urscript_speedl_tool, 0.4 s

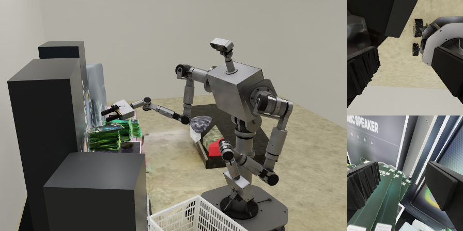R -419 696 1889, -84 19 -52, -55 -26 79, 62. L 327 884 1256, 35 92 17, -43 -1 90, 72. Base. Camera 883, 0 34 94, 100 0 0

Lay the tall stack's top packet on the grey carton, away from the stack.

speedl(in_tool([0.038, -0.107, -0.071, -0.71, -0.43, -0.73]), a=5) # right
rq_move(82) # right
speedl(in_tool([0.000, 0.000, 0.000, 0.00, 0.00, 0.00]), a=5) # left
rq_move(0) # left
set_base([0.000, 0.000, 0.000])
